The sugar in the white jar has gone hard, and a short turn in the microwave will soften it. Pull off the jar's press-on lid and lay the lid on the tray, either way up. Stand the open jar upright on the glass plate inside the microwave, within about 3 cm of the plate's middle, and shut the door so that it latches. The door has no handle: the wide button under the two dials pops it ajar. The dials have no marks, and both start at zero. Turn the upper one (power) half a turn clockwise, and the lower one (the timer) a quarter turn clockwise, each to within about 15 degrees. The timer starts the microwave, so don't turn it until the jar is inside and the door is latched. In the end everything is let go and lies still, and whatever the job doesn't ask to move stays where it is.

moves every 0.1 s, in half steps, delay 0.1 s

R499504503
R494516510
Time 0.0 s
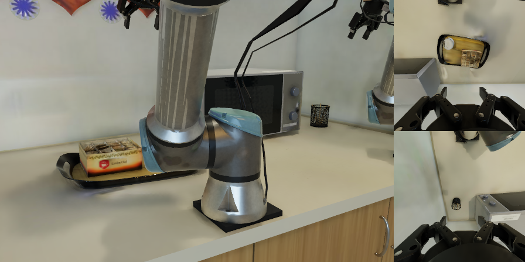C513 R667492621478589539412499453087 L460488508475587542414500449087

R485534520
R476558533500498500500
R461584545
R446608550501496502500
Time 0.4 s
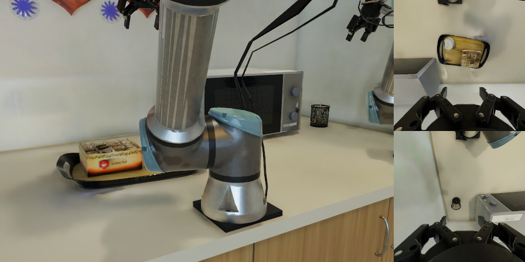C513 R665497624478589539412499453087 L460488508475587542414500449087

R429632551
R411652546501494502500
R395670534502494504500
R380682517502494504500
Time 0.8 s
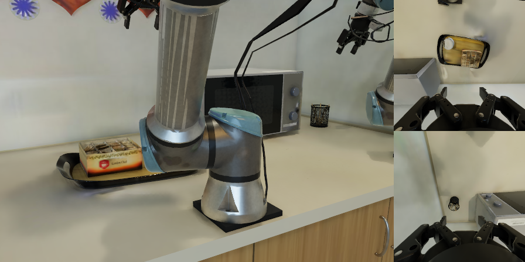C513 R656513630477589539413499451087 L460488508475587542414500449087

R369692495502494504500
R362696470503494505500
R361694444503494505500
R365688420503494507500
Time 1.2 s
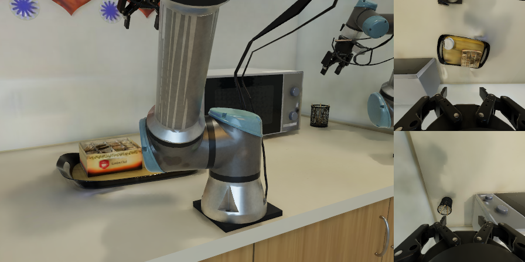C513 R643532630474588539414498449087 L460488508475587542414500449087

R374676400503494507500
R387662383503494507500
R403644373503494507500
R420626372503494507500
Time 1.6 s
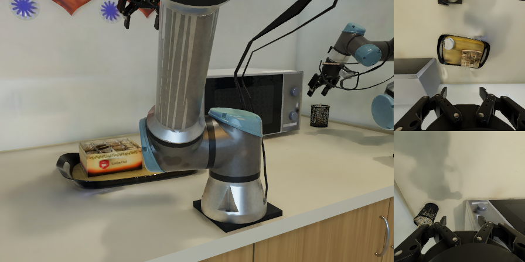C513 R625556618470587540416496446087 L460488508475587542414500449087

R435606376502496508500
R452586388502496508500
R465566406501498506500
R478546429
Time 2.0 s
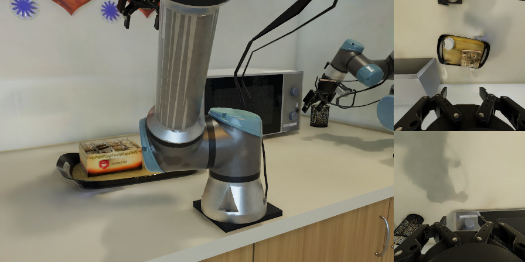C513 R618567605467585540417494445087 L460488508475587542414500449087

R487530453
R494516472
R498510486
R498504492
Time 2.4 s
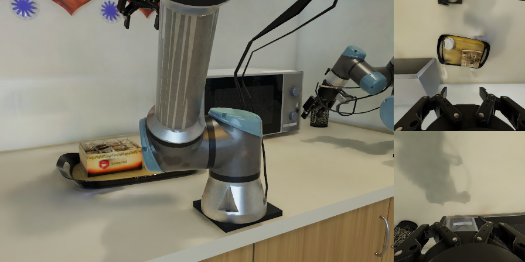C513 R616572598466585540417493445087 L460488508475587542414500449087

R500502496
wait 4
R499500503
R498502510504500500500
R493506519507502501500
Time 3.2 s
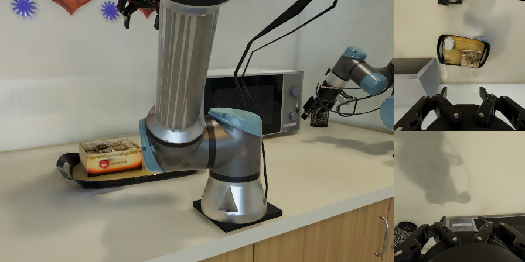C513 R616572598466585540417493445087 L460488508475587542414500449087

R490510527512504501500
R486514535516506501500
R484518541521508501500
R481522544525510501500
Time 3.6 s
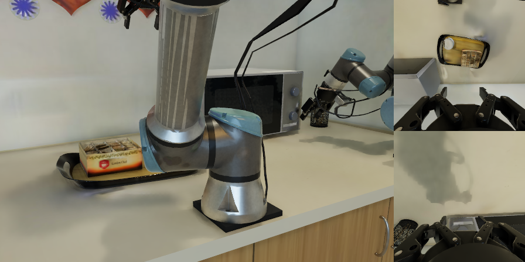C513 R615573601466582545416495446087 L460488508475587542414500449087

R479524545529512504500
R478524543531514505500
R478524539533514509500
R481522531534516511500
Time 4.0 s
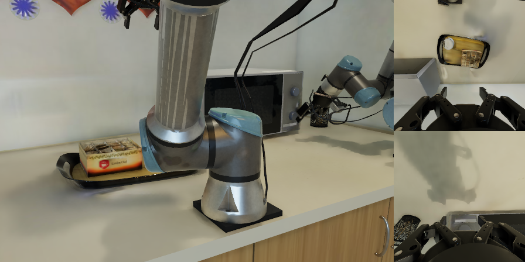C513 R612576607468576557413500450087 L460488508475587542414500449087

R484520523533516513500
R489520514531516514500
R494518507529516515500
R498516501527514516500
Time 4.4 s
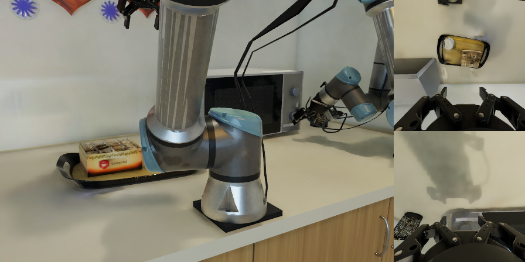C513 R611579609468566568410502456087 L460488508475587542414500449087

R502512495525514515500
R505510491522512514500
R505508491517510512500
R505506491513506509500
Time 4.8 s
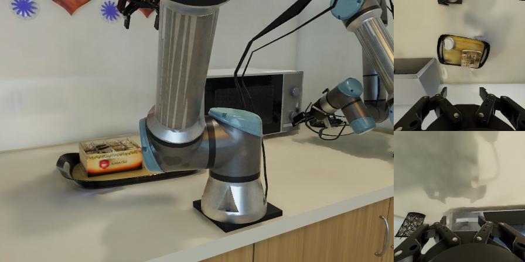C513 R611580609468556576408501461087 L460488508475587542414500449087

R504504494507504506500
R501502497
hold
hold
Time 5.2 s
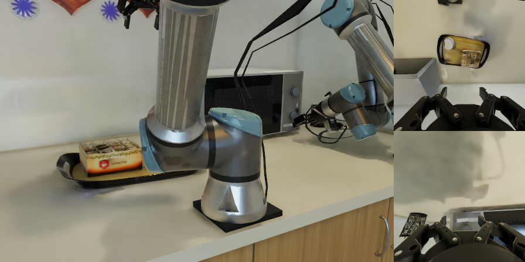C513 R611580608468553578407500463087 L460488508475587542414500449087

hold
hold
R497506508500500500478
R493510514500500500478
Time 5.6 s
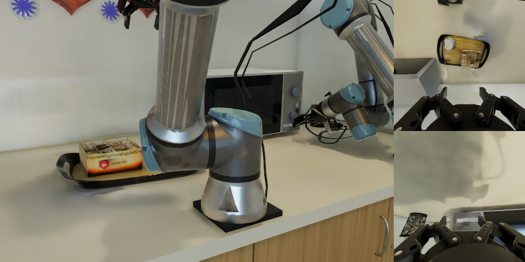C513 R611580608468553579407500463087 L460488508475587542414500449087

R493508514500500500478
R492510517
R491512519500500500468
R492512517500500500479
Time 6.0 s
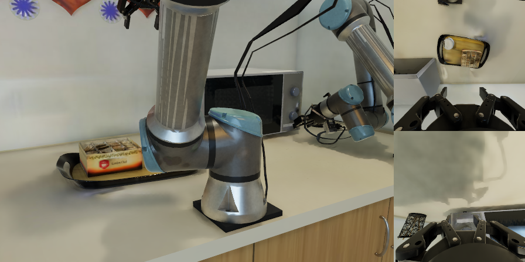C513 R610581610468553579407500463065 L460488508475587542414500449087

R492512517500500500460
R492512517500500500460
R492510517500500500468
R493508514500500500478
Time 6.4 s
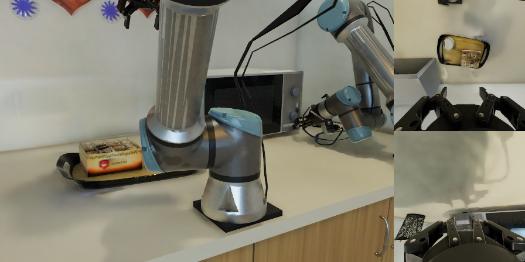C513 R609583612468553579407500463032 L460488508475587542414500449087

R493508514500500500472
R493508514500500500479
R493508514499500498482
R495508513499500498482
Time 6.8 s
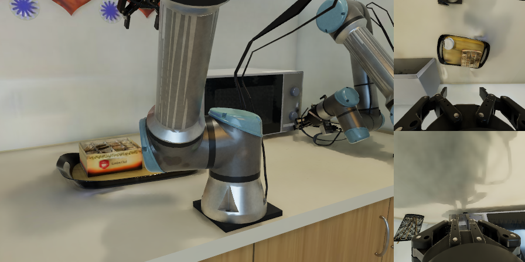C513 R609584614468553579407500463011 L460488508475587542414500449087

R496506511499500498494
R495506509500500500495
R495504509500500500495
R495504509500498500495
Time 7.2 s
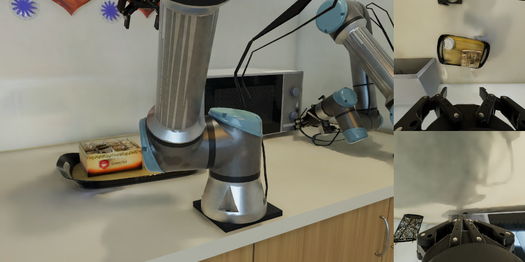C513 R608584615469553579407500463004 L460488508475587542414500449087

R495502509
R496502506
R496502506
R496502506
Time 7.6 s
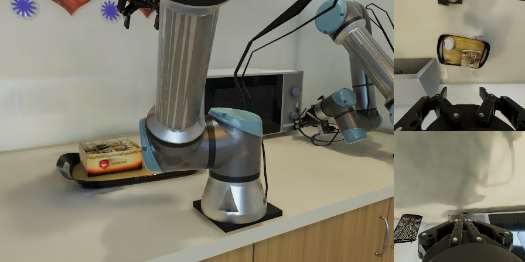C513 R607585616468553579407500463000 L460488508475587542414500449087

R496502506
R497502508
R496500506
R496500506
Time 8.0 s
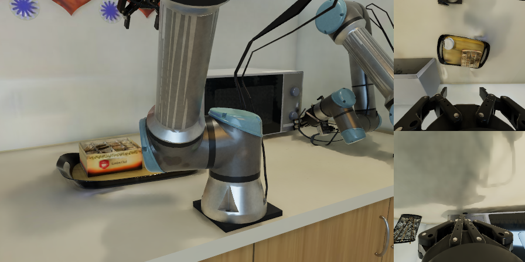C513 R607585617468553579407500462000 L460488508475587542414500449087

R496500506
R496498506
R497498508
R497498508
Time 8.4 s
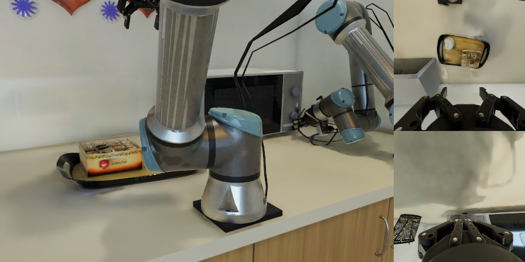C513 R607585617468553579407500462000 L460488508475587542414500449087

R496498506
R498498505
R499498503
hold
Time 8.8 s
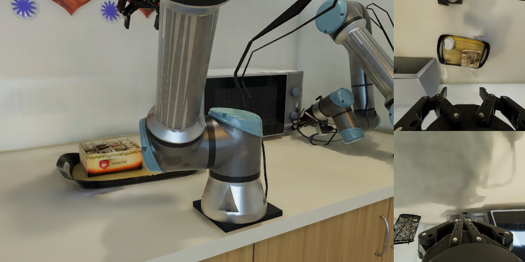C513 R606585618468553579407500462000 L460488508475587542414500449087

hold
hold
hold
hold
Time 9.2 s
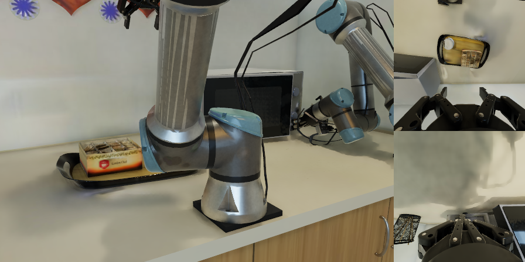C513 R606585618468553579407500462000 L460488508475587542414500449087

hold
R520472473
R542448443
R550418414500506500520
R552396394500510500520
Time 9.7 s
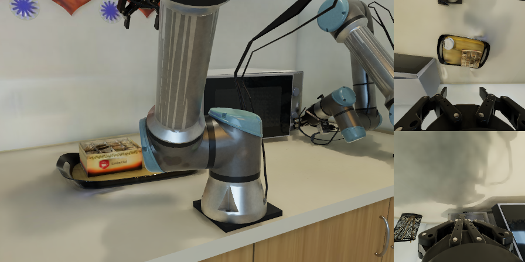C513 R609581614468553579407500463000 L460488508475587542414500449087

R545382384500514500540
R539374380500516500540
R535370377500516500540
R528400405500514500540
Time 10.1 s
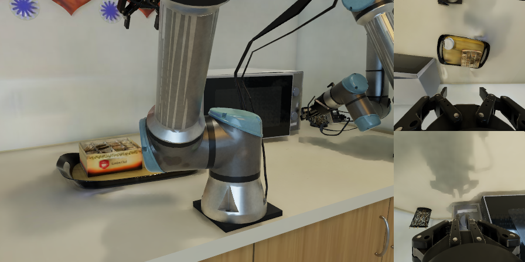C513 R614567601473553580405500468031 L460488508475587542414500449087

R526400404500514500534
R527398401500514500540
R527386392500516500539
R522408415500512500530
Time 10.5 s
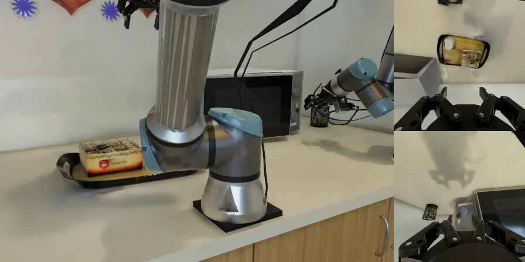C513 R616557590477553582404500473060 L460488508475587542414500449087

R516432440500508500524
R512460465500504500512
R507478481
R505490491
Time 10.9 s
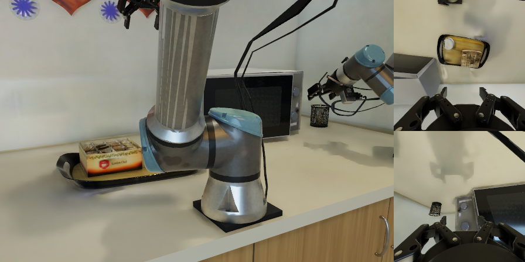C513 R618547582481553582403500477087 L460488508475587542414500449087

R503494496
hold
hold
hold
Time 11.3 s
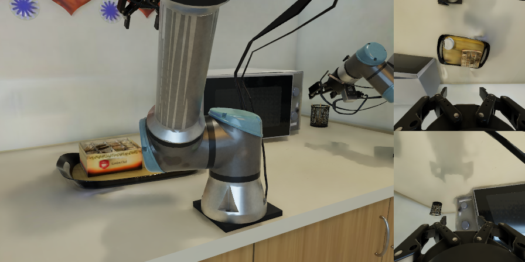C513 R619546581481553582403500477087 L460488508475587542414500449087

hold
hold
R487500501
R460494499502496499500
R414486496503488501500
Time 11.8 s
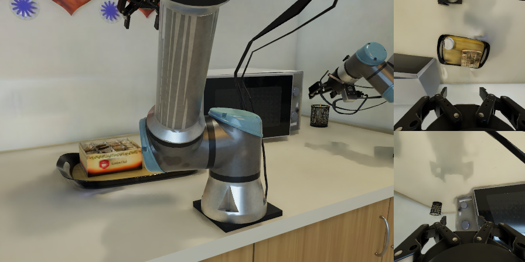C513 R618546581480553582403500477087 L460488508475587542414500449087

R360478489504480500500
R303474476505472502500
R251476454507466501500
R292484457505472502500
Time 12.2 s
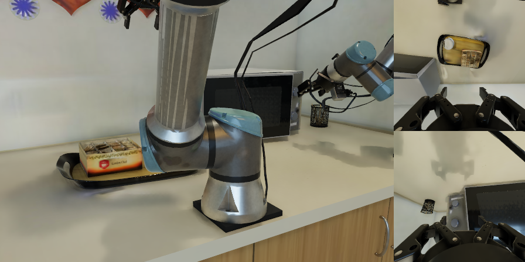C513 R600543580473552581405500469087 L460488508475587542414500449087

R262492431506466504500
R234506400506462504500
R284508412505468502500
R253524375506464504500
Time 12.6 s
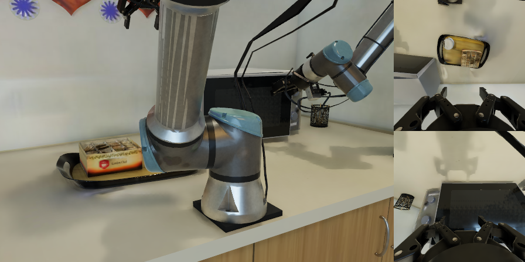C513 R571543571461549578410500455087 L460488508475587542414500449087

R318522400505474502500
R289538361506468504500
R266556318506462504500
R310550344506470504500
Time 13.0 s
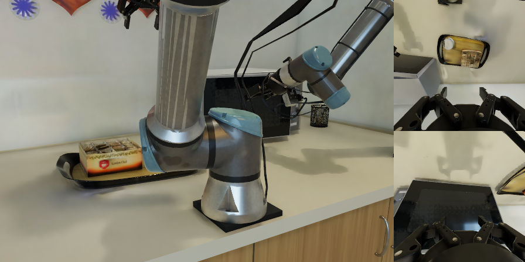C513 R549545560452547574416500446087 L460488508475587542414500449087

R298568305506464504500
R358554353504474503500
R350570318504470503500
R352584293504468505500
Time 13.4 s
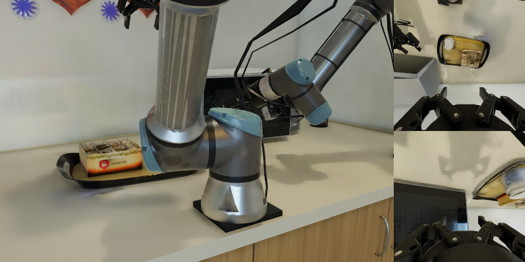C513 R525552539442545568424500435087 L460488508475587542414500449087

R384570329504474503500
R390580313504474503500
R407580316504476503500
R421578327504476503500
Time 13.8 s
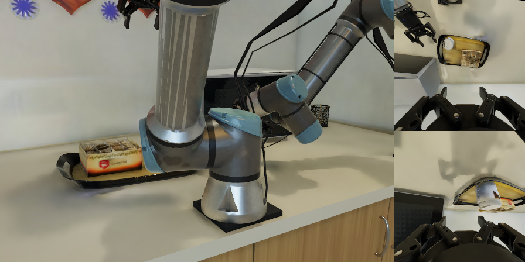C513 R508562515433543560433500425087 L460488508475587542414500449087

R440566358504482503500
R463546402501486502500
R479528441501492502500
R489514468
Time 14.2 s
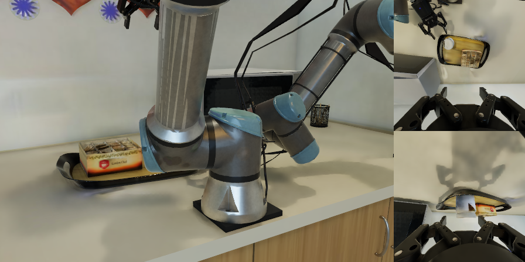C513 R501569500428542555439500421087 L460488508475587542414500449087

R496508482
R498504490
R499502494
R500502496
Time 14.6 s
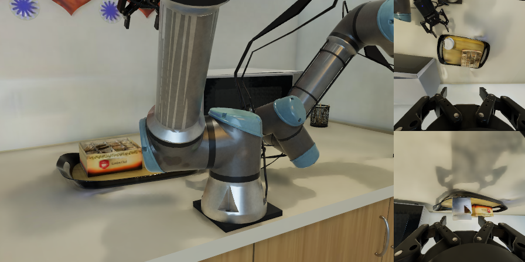C513 R501570498427541555440500420087 L460488508475587542414500449087

hold
hold
hold
hold
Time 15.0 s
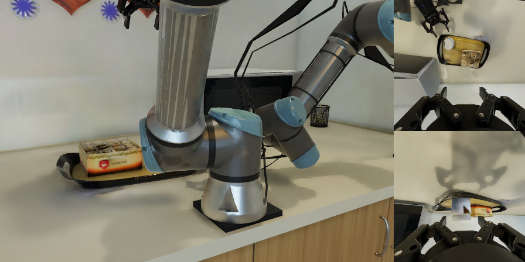C513 R501570497427541555440500420087 L460488508475587542414500449087

hold
L505518506498498496500
L521566521492494488500
L547636538484486476500
L576712548474476464500
L568688541477478469500
L589734529470472463500
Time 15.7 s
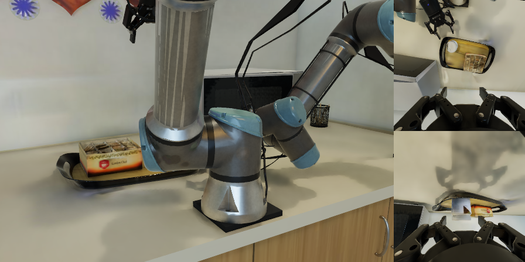C513 R501570497427541555440500420087 L465501512480591536417504444087

L604764509462466462500
L586716499468470471500
L597736476461466470500
L598732454459464473500
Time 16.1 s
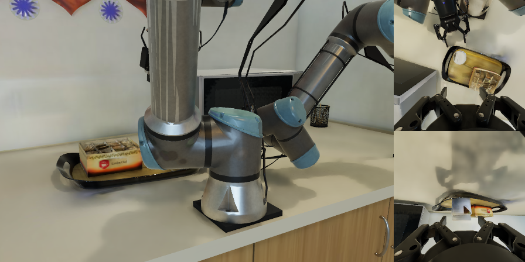C513 R501570497427542555440500420087 L477532515491598520427508433087

L594722441458464478500
L578682439463468482500
L553624453475478490500
L531574468484486494500
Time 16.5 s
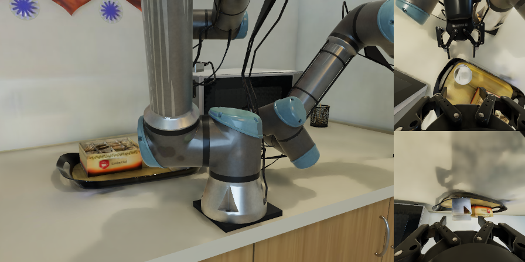C513 R501570497427542555440500420087 L487557508499600504437502422087

L517538483492492497500
L509520491
L505510496
L504506498
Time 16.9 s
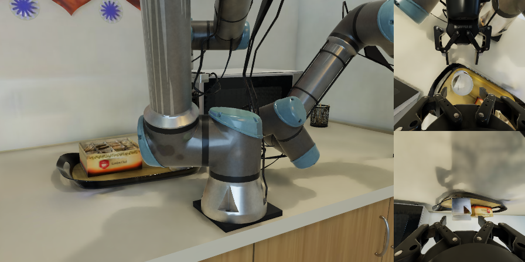C513 R501570497427542555440500420087 L489562506500600500440500420087

hold
hold
hold
hold
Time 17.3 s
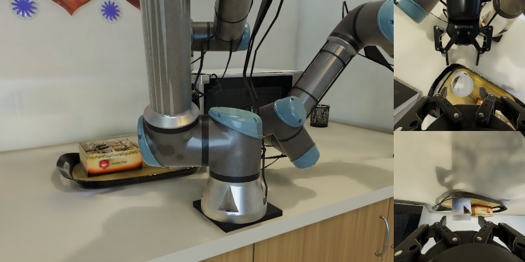C513 R501570497427542555440500420087 L489562506500600500440500420087

hold
R492506506 L498506501
R482510513 L498512501
R474516519 L498520501
R474518519 L497520499
R470522521 L497524499
R468524522 L497524499
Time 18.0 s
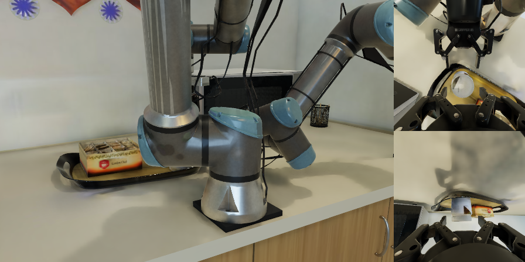C513 R498571499427541555440500420087 L489564506500600500440500420087

R466524522 L497526499
R472522520 L497522499
R474522519 L497520499
R474520519 L499518498
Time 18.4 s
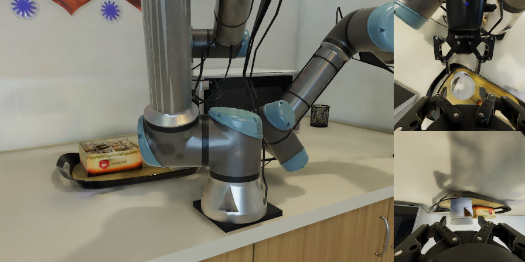C513 R495573501427541555440500420087 L489567506500600500440500420087

R474520519 L499516498
R475520518 L500514500
R477520517 L500514500
R479518516 L500512500
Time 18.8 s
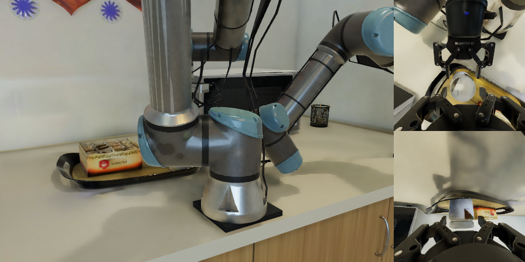C513 R491575504427541555440500420087 L489569506500600500440500420087

R481518516 L500512500
R483516515 L500512500
R484514512 L500510500
R485514511 L500510500
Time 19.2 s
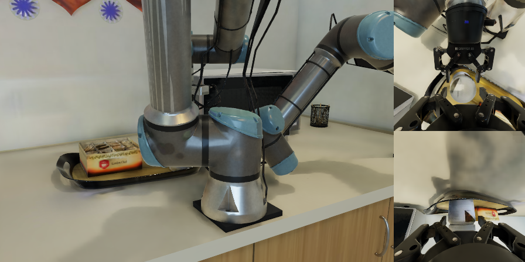C513 R489577505427541555440500420087 L489570506500600500440500420087

R487512510 L499508498
R489512510 L499506498
R491512509 L499506498
R491512509 L500506500
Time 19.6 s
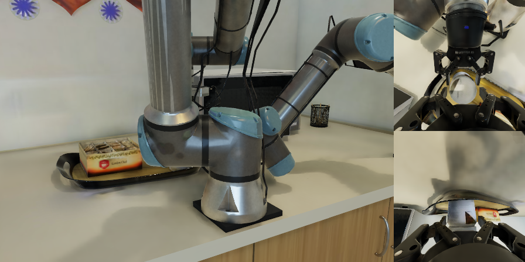C513 R488578506427541555440500420087 L489571506500600500440500420087

R490510507 L498506501
R492510506 L498504501
R492510506 L498504501
R494510505 L500504500
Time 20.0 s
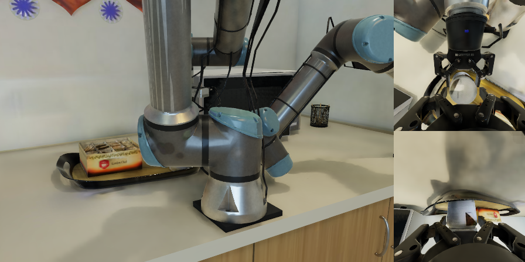C513 R487578507427541555440500420087 L489572506500600500440500420087

R494510505 L499504498
R494508505 L499504498
R494508505 L499504498
R494508507
